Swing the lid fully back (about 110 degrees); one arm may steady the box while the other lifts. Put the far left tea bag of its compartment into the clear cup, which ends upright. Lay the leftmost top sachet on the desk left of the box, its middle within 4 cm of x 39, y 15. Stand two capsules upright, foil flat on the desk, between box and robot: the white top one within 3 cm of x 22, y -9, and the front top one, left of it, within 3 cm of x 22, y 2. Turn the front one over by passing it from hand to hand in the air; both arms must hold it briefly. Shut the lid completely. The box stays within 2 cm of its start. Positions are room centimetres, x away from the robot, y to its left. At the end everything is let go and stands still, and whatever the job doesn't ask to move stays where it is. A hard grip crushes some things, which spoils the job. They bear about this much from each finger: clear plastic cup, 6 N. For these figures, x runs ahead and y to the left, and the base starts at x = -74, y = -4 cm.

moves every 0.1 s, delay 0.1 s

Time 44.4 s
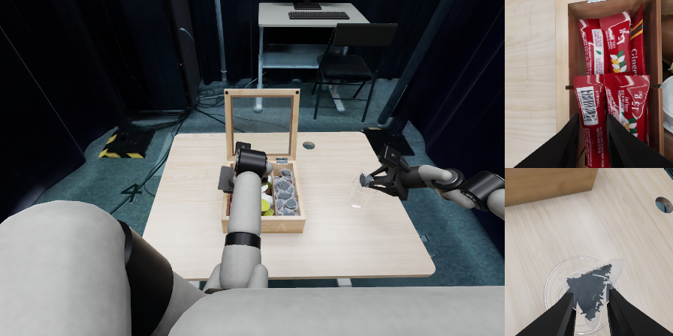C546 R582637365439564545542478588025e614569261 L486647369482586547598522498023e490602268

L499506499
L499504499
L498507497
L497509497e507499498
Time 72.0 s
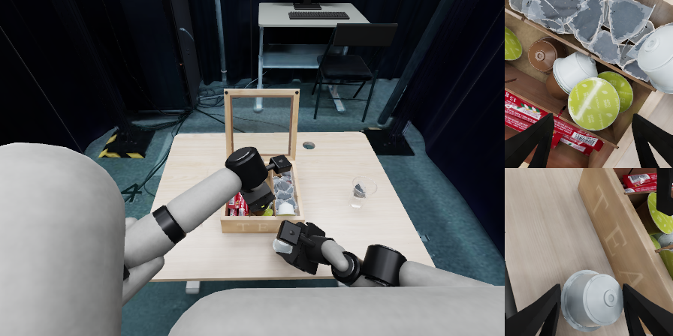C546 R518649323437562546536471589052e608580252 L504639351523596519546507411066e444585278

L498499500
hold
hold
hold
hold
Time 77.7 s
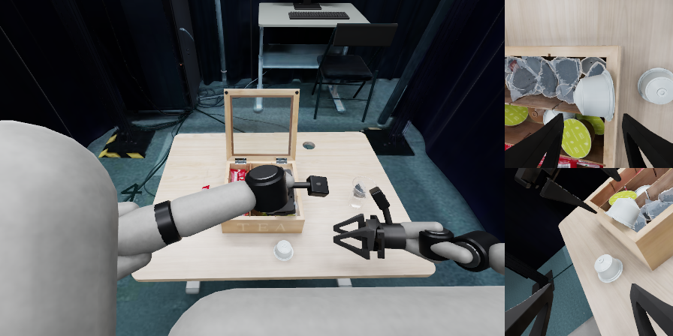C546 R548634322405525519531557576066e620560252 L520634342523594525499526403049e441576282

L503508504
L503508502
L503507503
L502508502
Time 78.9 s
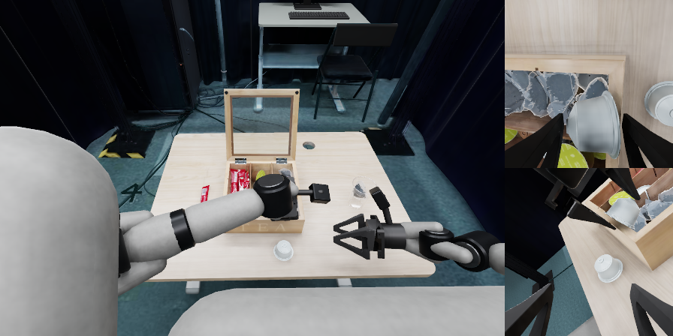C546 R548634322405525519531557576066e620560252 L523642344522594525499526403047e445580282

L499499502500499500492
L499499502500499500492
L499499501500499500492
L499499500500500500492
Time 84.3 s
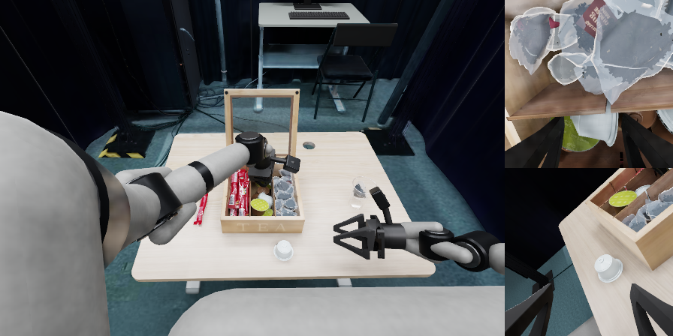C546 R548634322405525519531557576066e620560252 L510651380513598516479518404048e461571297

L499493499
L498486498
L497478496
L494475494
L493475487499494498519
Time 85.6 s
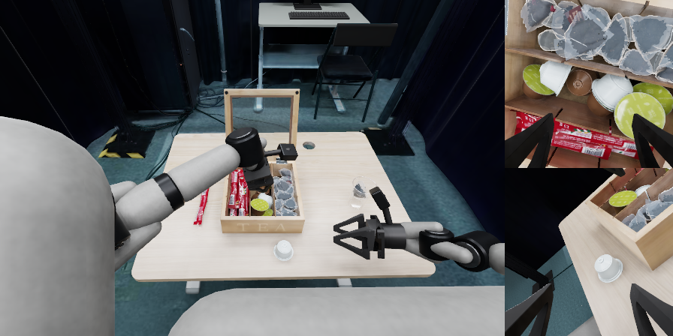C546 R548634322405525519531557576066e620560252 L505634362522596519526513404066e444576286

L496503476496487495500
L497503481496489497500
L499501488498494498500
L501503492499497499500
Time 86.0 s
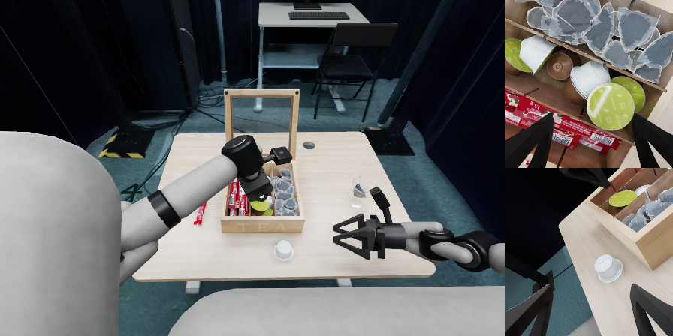C546 R548634322405525519531557576066e620560252 L504635355524595519540508409066e442581281

L501505493499497500500
L501507492498497501500
L503506492498497501500
L503504493
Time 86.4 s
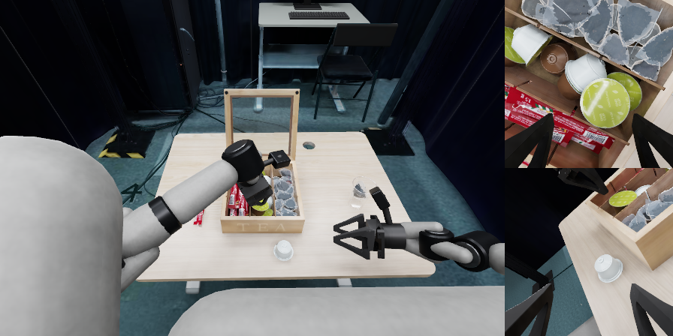C546 R548634322405525519531557576066e620560252 L503637354522595520545508411066e443583280

L503506491499498501500
L502507492
L503503495
L502500497
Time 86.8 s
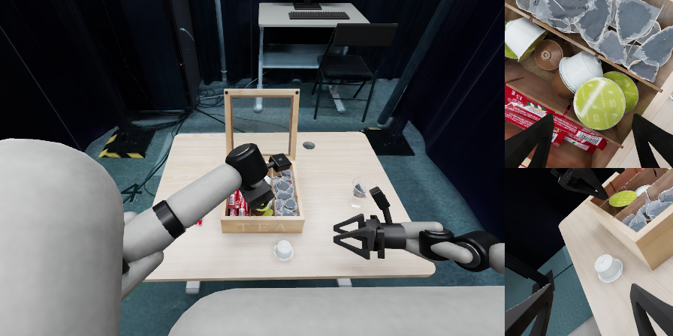C546 R548634322405525519531557576066e620560252 L504639352521596520547508412066e444584279

L502500497
L501501497
L501501497
L501500498
hold
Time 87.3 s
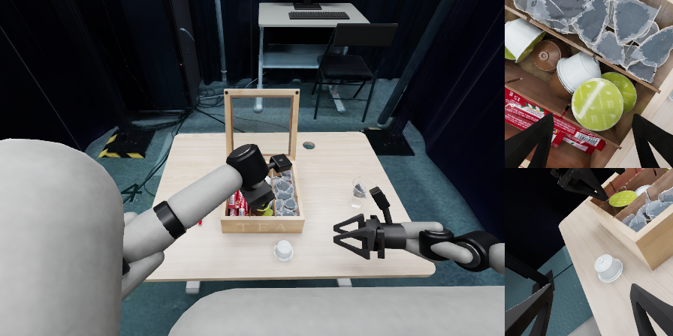C546 R548634322405525519531557576066e620560252 L504639351521596519547508412066e444584279

hold
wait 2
L501505500
L502512500
L503514499
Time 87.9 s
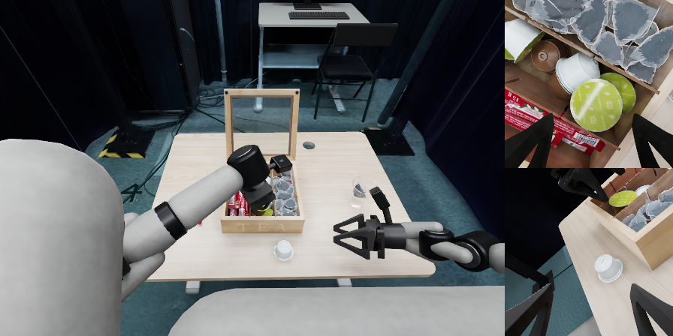C546 R548634322405525519531557576066e620560252 L505640351521596520547508412066e445585279

L502512500
L502508503
L502508504
L502509503
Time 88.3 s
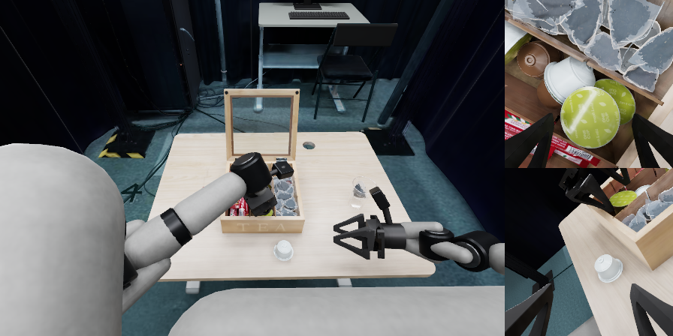C546 R548634322405525519531557576066e620560252 L506645351521596519546507412066e447587278

L502509502
L500506501500499500495
L499504500499499500495
L498503499499500500492
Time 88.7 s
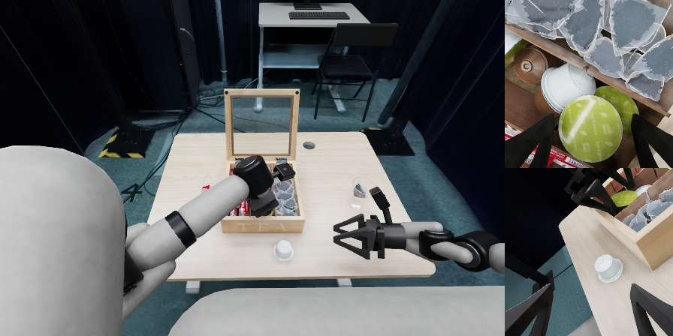C546 R548634322405525519531557576066e620560252 L507647352521596520546508412062e448588278

L498501500499500499492
L499501501499500499492
L499500501500500499492
L499500500500500500492
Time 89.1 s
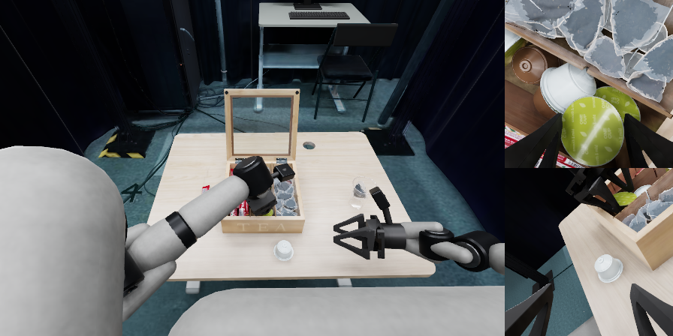C546 R548634322405525519531557576066e620560252 L506647352521596520546508412049e448588278

L500500500500500500492
L501499500500500500492
L500500500500500500492
L499500500500500500492
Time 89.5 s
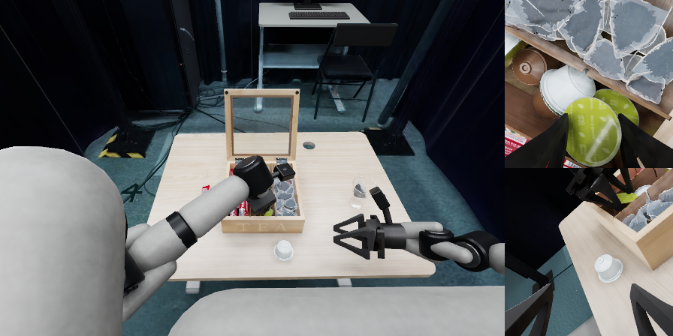C546 R548634322405525519531557576066e620560252 L507647352522596520546508412039e448588278

L499500500500500500492
L499500500500500500492
L498500500500500500492
L498500500499499500492
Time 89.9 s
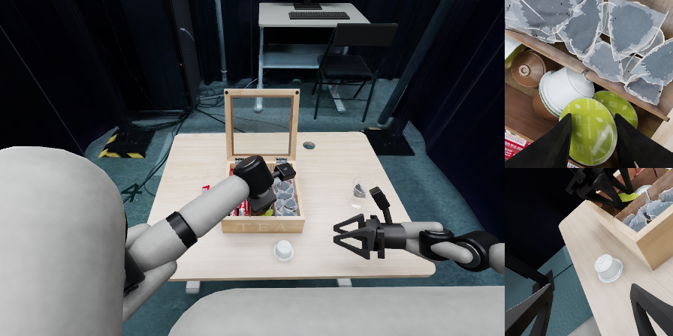C546 R548634322405525519531557576066e620560252 L508647352522596520546508411035e449588278

L498500500499499501492
L498500500500500501506
L498501500
L498492499
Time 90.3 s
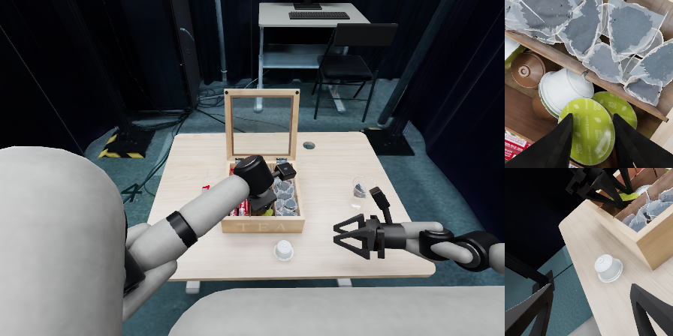C546 R548634322405525519531557576066e620560252 L508647352522596519546507411034e448588278

L498483499
L497476500501500496500
L499472503503502491492
L498472501503503485495
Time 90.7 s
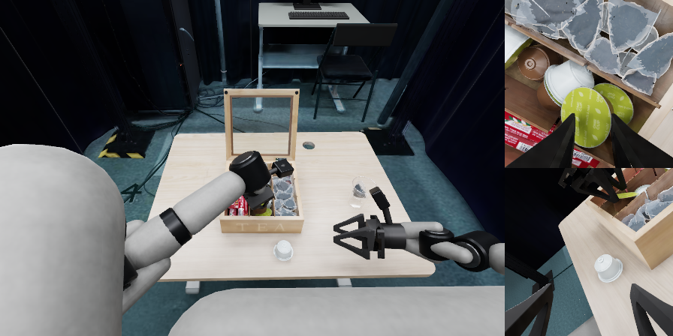C546 R548634322405525519531557576066e620560252 L505640353526594521547507412026e444587276

L498477498503504482492
L496481495503504482492
L497483494504505483492
L496483495505506483494
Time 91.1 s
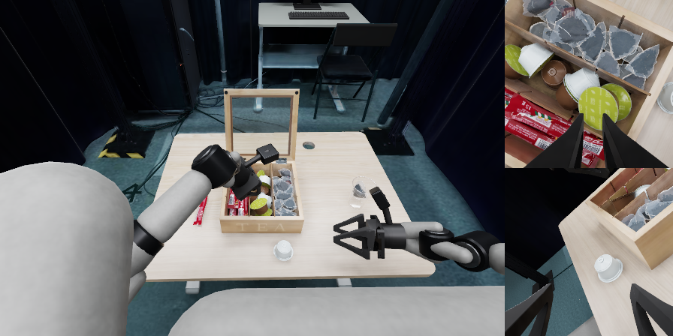C546 R548634322405525519531557576066e620560252 L502631353549584525543501410014e438591266

L495484495506505482495
L494486495506505482495
L496486494506505482495e496507475
R493496504497501504500 L495485495506505483500e498506479
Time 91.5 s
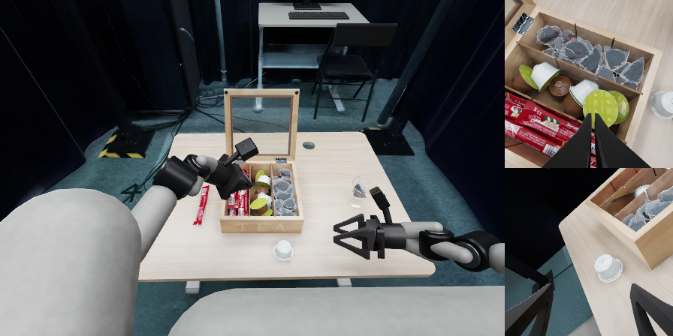C546 R548634322405525519531557576066e619560252 L498625352570566527537499407000e437596255

R487492508494501508500 L493484497507504483500
R478486512490501512500 L495485495506502482500
R474482516489502514500 L497487493505501482500
R472480517489502515500 L497486493505501481500
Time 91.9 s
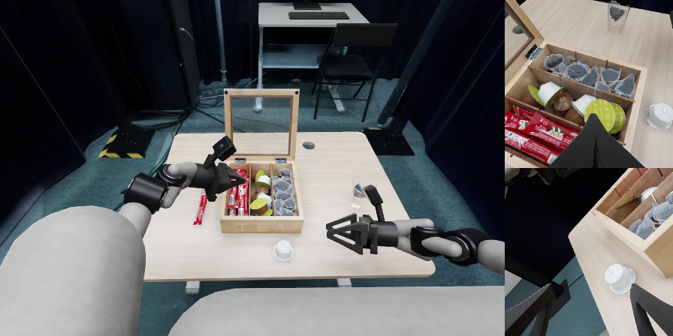C546 R541631325403515518524571566066e617564254 L494620351584545531535499406000e438599247

R472482516488502515500 L496486493506500481500
R472482516488502515500 L498486491505498481500
R472481516488502515500 L499487490505498481500
R472481516488501515500 L498487490505497482500
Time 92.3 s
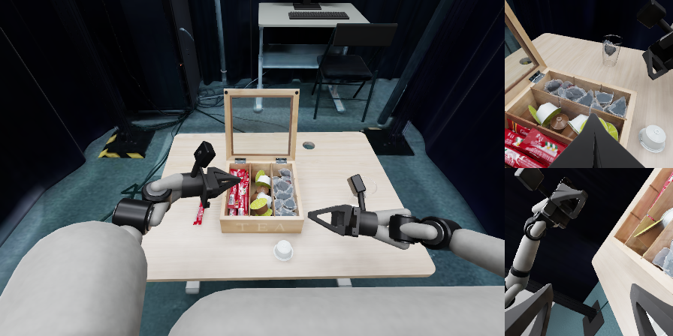C546 R530624331402498520509585552066e613572257 L492615348592520535536497407000e444604240

R472483516488501514500 L497488490504496482500
R472482516487502514500 L498487489504496481500
R471483516487502514500 L497488490504496481500
R470484515488502514500 L496487490505496482500e517505487
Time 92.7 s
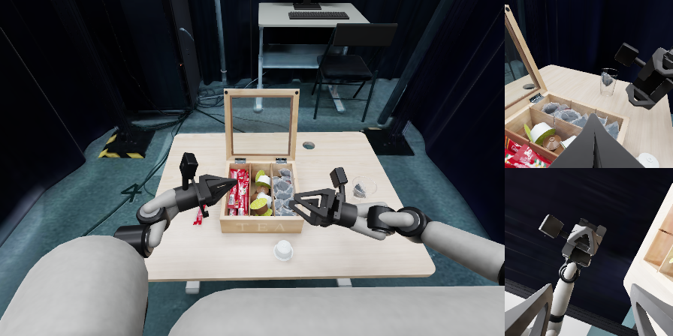C546 R520617337405482524492593535066e607579261 L490612344591495541540491409000e452607233

R469485514489502513500 L496487491505496483500
R478490509492501508500 L498491494503498489500
R481493506496500503500 L498491495503498491500
R482495504498501501500 L498489495504498490500
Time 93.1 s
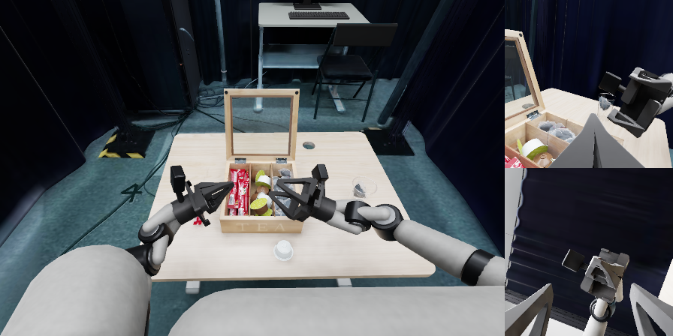C546 R511613341408474528481595525066e601584264 L488610341587477544542488410000e457609229

R480495503498501502500 L498490495503498491500
R483496502 L499493496502498493500
R487496503 L500491497503499494500
R489497502 L500492498502499495500
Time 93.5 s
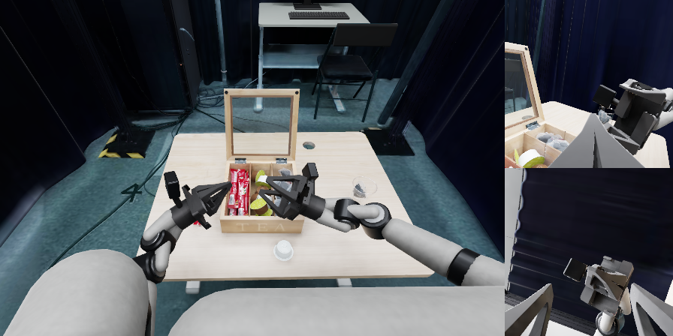C546 R504612341408473529479595523066e598586265 L487608340583468546544485411000e460609228

R490497501 L501493498502499497500
R491497502 L501493498502500497500
R491497502 L500492499502500497500
R490497501 L501492499502500497500
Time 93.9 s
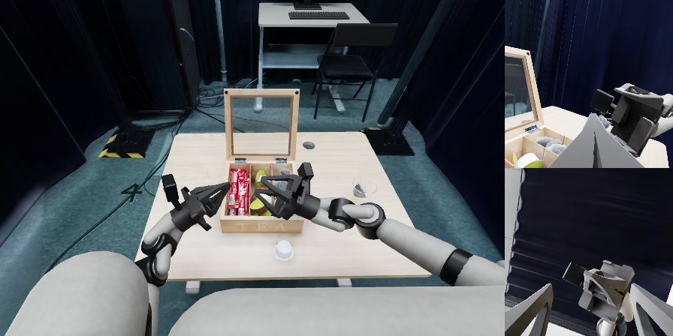C546 R502612341408473529479595523066e597587265 L487608339581465547544484412000e461610227

R492498501 L501493499502500497500
R495498501 L501494499
R497498501 L502494499
R498499501 L502494499
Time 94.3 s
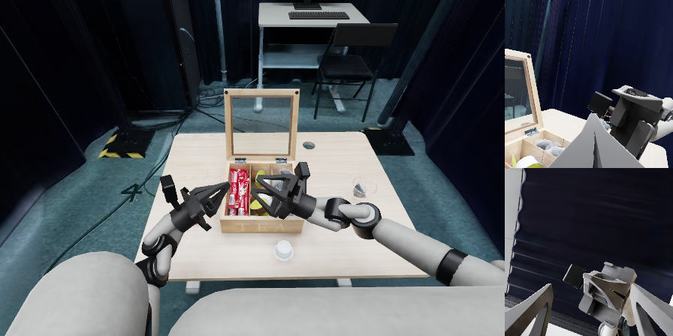C546 R500611342408473529479595522066e596588265 L486608339580463547544484412000e462610227

R498499501 L502494500
R498498501 L501495500
R499498500 L500496500
L500497500
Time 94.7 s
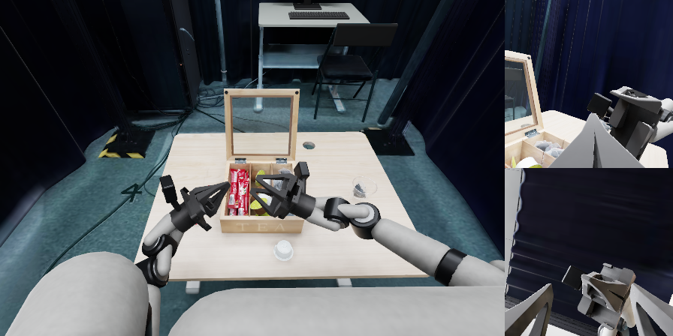C546 R500611342408473530479595523066e596588265 L486607339580463547544484412000e462610227

hold
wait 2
R511503493 L502501501500502504540
R522506486500499499500 L503503503500504508540
R532510481501499499500 L504505504499505511540
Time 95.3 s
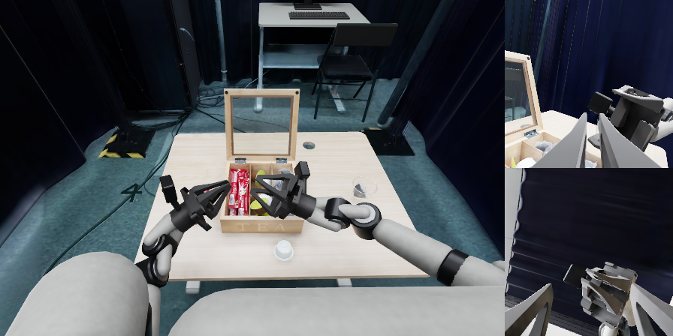C546 R502612339408473529480595523066e598586264 L487607339582465545543486411031e461609228

R534510481501500499500 L504505504499506512531
R532509479501500498500 L505506503499506512518
R521506486 L503503503499504508507
R522506487502500499500 L502503503499504508500
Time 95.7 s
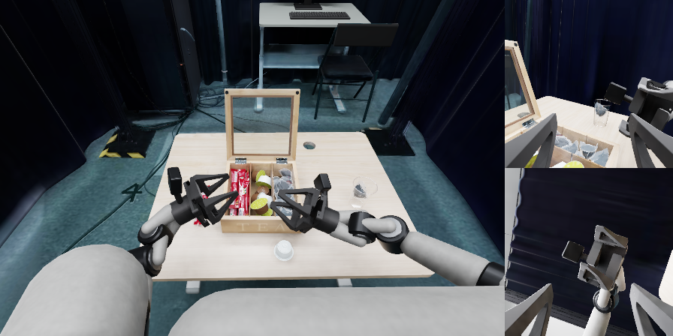C546 R514616332407476529483596523066e606582258 L489609341589476539538491408061e456608231

R527505484 L503506503499505510500
R533509479502499498500 L504506504499506512500
R523507485 L502504503499504508500
R521504486 L502505502499504509500
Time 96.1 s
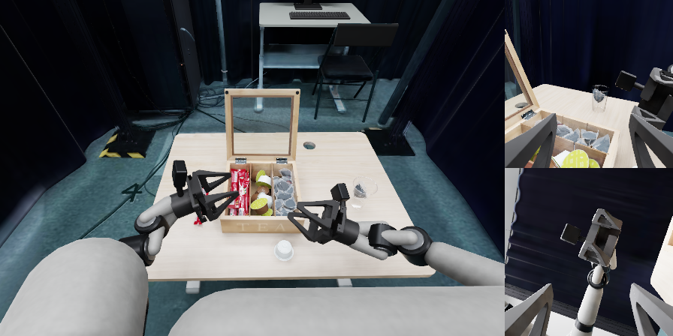C546 R524619326407477528484596525066e611577254 L489610342593488534534495406061e451607234

R525504483502500500500 L504507502498506511500
R532509479502500498500 L505506503499507512500
R530509480 L506505505499508514500
R526506483501499499500 L506509505498509517500
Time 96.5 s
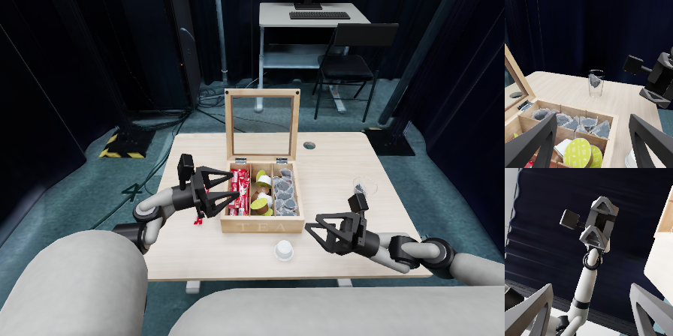C546 R534621320407477528485595527066e615572251 L491613343596503526526498404061e446604239

R514502490 L505508506499509518500
R506500496 L504508506499509518500
R502498499 L504509506498509518500
R501497500 L503508506499509518500
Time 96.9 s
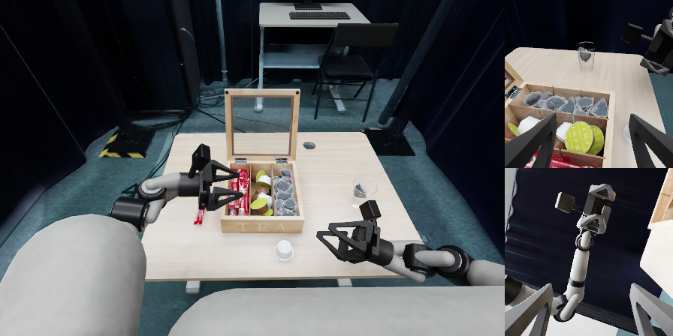C546 R538623317406478528486595527066e617569250 L494616345595527513513501401061e439600247

R501497500 L503508506500508517500
R501497499 L502510506500508518500e481477524
L503511505500508518500e482476525
L500509508502507518500
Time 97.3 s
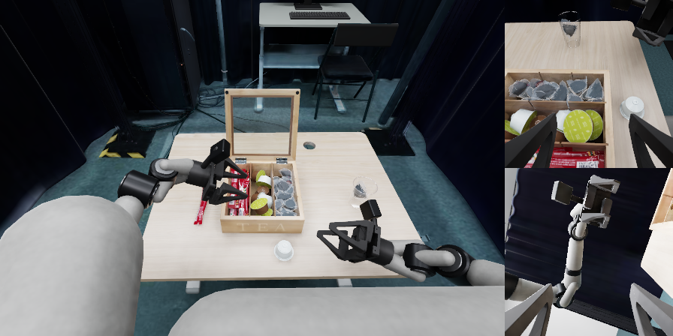C546 R538622317407478528485595528066e617569250 L497620346588548500499503400061e434593256

L501508508503507518500
L503510506503508518500
L503510505505508517500
L503509506506508516500e495481519
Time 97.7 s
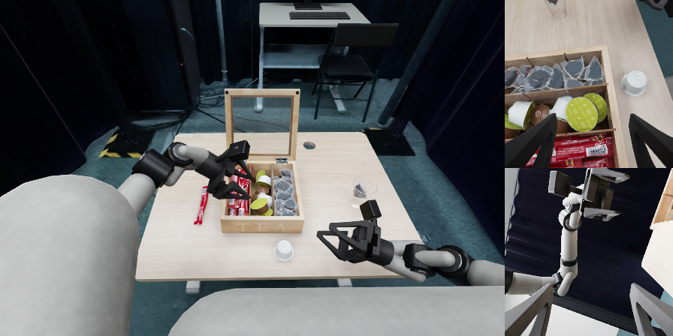C546 R538622317407477527485595528066e617569250 L499624348573568495486507401061e431586264

L504510504506508516500e496480519
L502509506507508516500
L502508507508508516500
L504509506508508516500
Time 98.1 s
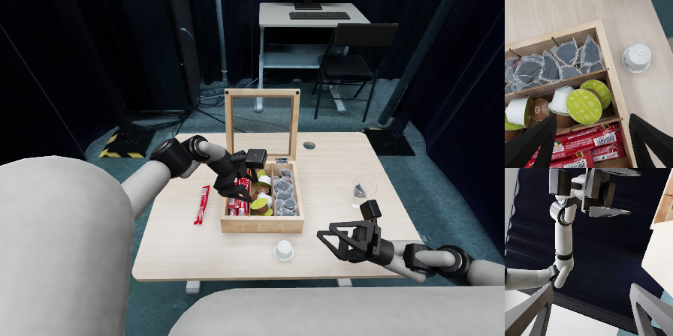C546 R538622317407477527485595528066e617569250 L500629349555583493472510404061e431581271

L507508504507509515500
L506508505507508515500
L504509506507508514500e505486516
L505508504506507512500e504486515
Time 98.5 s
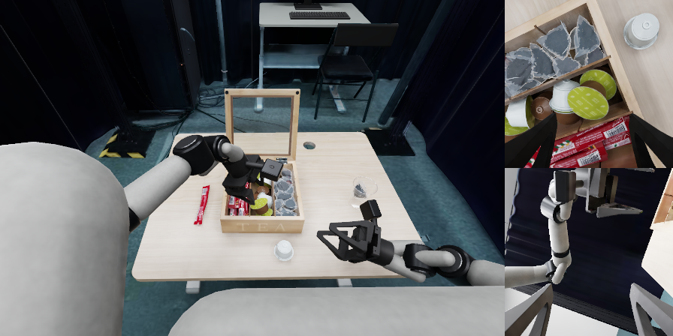C546 R538622317407477527485595528066e617569250 L504633349537593494457511410061e433578276

L501506507506504510500
L501504507505503506500
L500506504503502503500
L499508503502502503500
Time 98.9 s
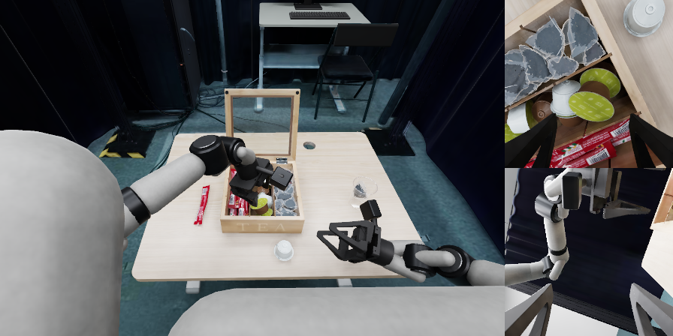C546 R538622317407477527485595528066e617569250 L505636350528596497451511413061e435576280

L501507502502502503500
L502507502503502503500e502494505
L501504502503502502500e500493504
L498500503
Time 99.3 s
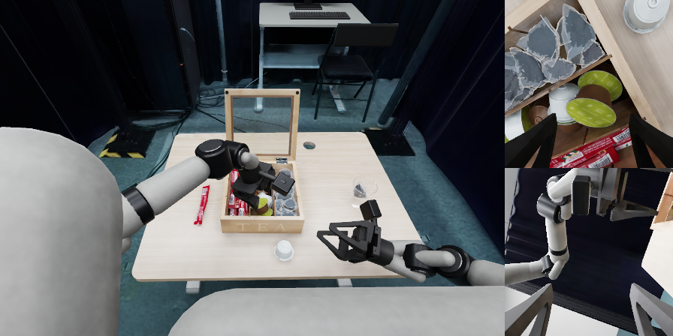C546 R538622317407477527485595528066e617569250 L506639350525597498448511415061e436575281

L497498504
L498499503
L498500503
L498499503
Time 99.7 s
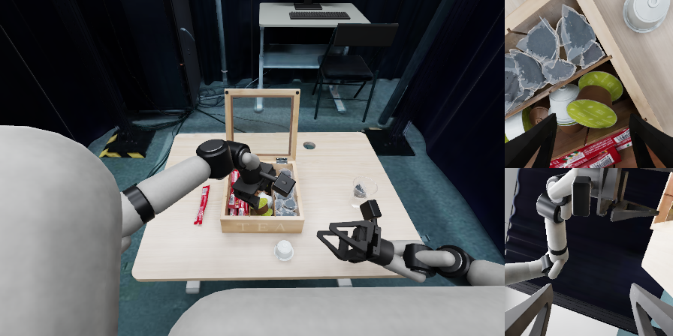C546 R538622317407477527485595528066e617569250 L506639350525597498448512416061e436575281

L498499502
L499499502
hold
hold
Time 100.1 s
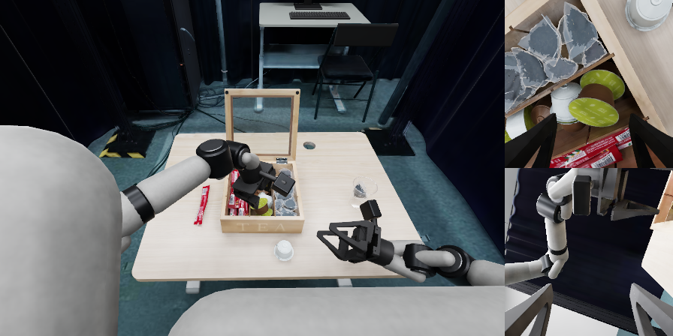C546 R538622317407477527485595528066e617569250 L506639351524597499448512416061e436575281

hold
L500506501498502501500
L501512501497504502500
L502508500498503502500
L504504499499503501500
L503507498498502501500
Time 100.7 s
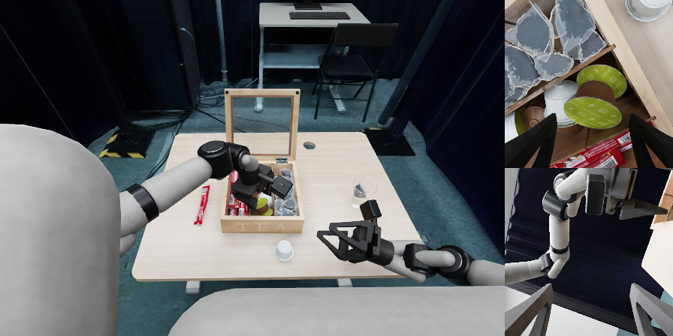C546 R538622317407477527485595528066e617569250 L505642352522597497445510417061e438575283

L503506497
L503506496
L504507496
L503507496e501497502
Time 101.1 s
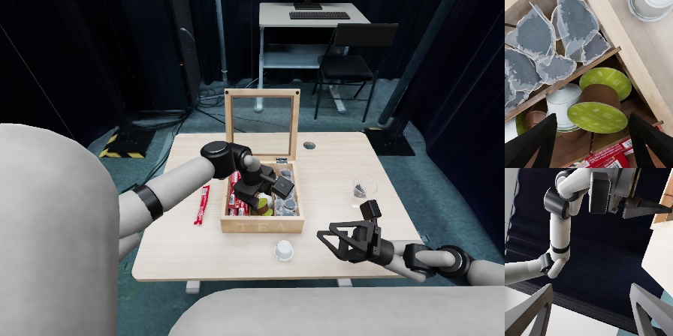C546 R538622317407477527485595528066e617569250 L506644352521598496445509417061e439575283

L503506496e501497502
L503506497
L503503499
L502503498500501499495
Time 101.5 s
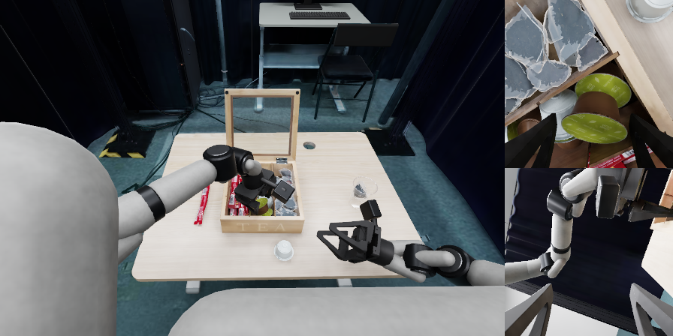C546 R538622317407477527485595528066e617569250 L506647352521598495444508417061e440575284

L502502498500501499495
L501501498499500500492
L501500498499500500492
L502500498499500500492
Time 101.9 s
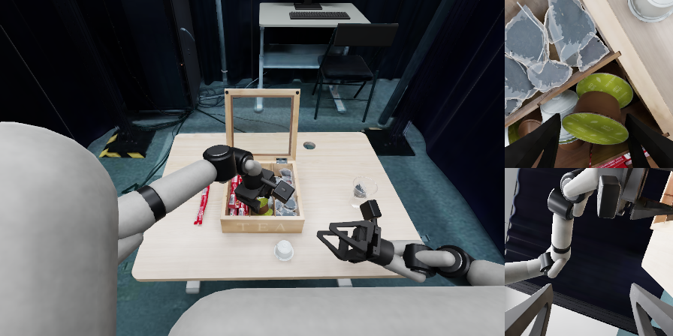C546 R538622317407477527485595528066e617569250 L506647352521598495444508418052e440575284

L502500498500500500492
L502500498500500500495
L502500498500501500495
L501500498499500500506
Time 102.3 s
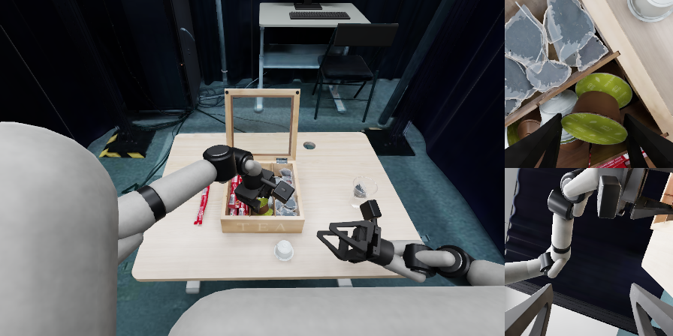C546 R538622317407477527485595528066e617569250 L506647352521598495444508418052e440575284

hold
L502499498
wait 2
L501493499
L501486499
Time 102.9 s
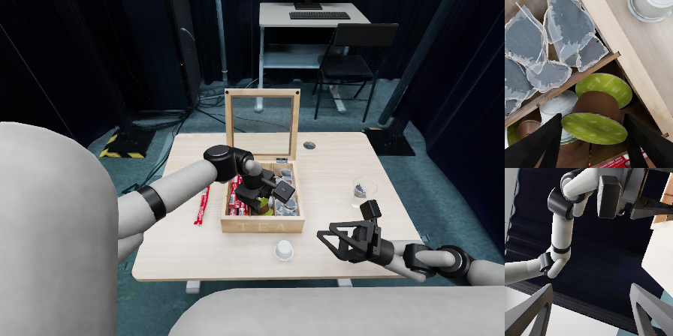C546 R538622317407477527485595528066e617569250 L506647352521598495444508418052e440575284

L499478499500499500500
L495474502501497500500
L489468504501493498500
L486463504500489495500
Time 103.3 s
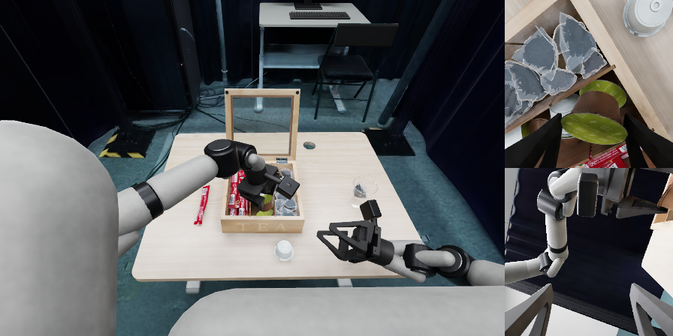C546 R538622317407477527485595528066e617569250 L508638349524597495446509416052e437573283

L487474505501492496500
L486483505501491493500e484491491
L487485503501489487500e481494485
L484483505502487485500
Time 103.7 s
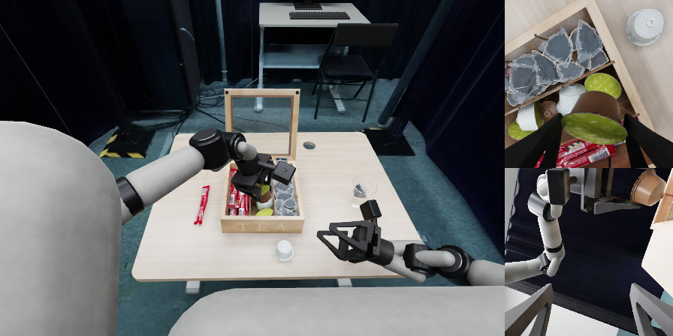C546 R538622317407477527485595528066e617569250 L506629350537593499459516410052e431571279

L483484506502487486500
R494498510 L486486502501487486500
R488495520499500501500 L485486502501487485500
R482493529 L486487503501488487500
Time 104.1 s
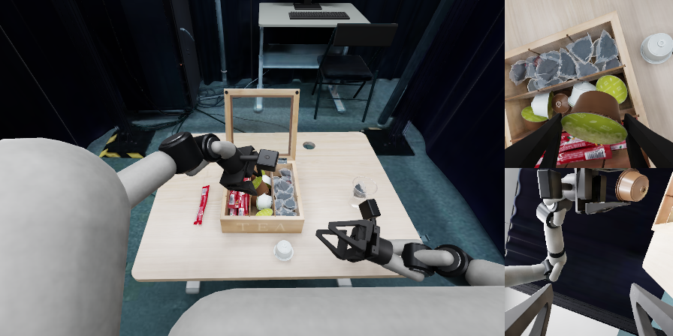C546 R536621320407476527484595528066e615571251 L502622351556582509480524405052e425572271

R482492533499500501500 L487489502501490489500
R483493530 L491490501501492490500
R483493530498501501500 L489489503502492491500
R482493531497501502500 L489487503502492490500
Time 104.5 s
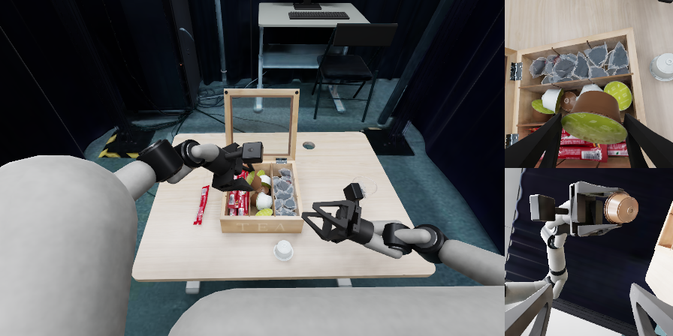C546 R529619331407476527483595527066e610577256 L499619352566573518497527404052e421573265

R482491531498500502500 L490487503502492490500
R481490532498500502500 L490488503502492491500
R481491533 L491488502502492490500
R482491530498501502500 L491488502502492490500
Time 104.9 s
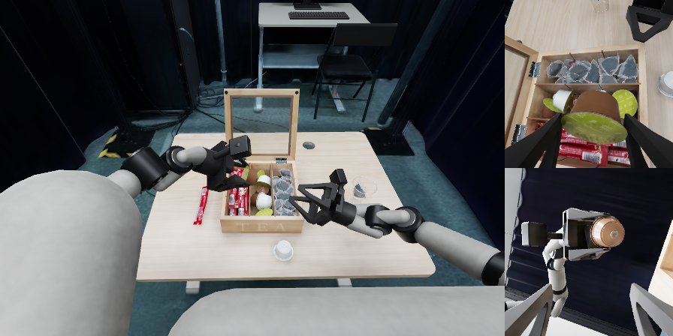C546 R522617343408474529481595524066e603582264 L496614352574561527512528405052e419574259

R479490528 L490488502501491490500
R477491526498500502500 L490487502501491489500
R480492521 L492488502502493491500
R481493513 L494492501502495494500
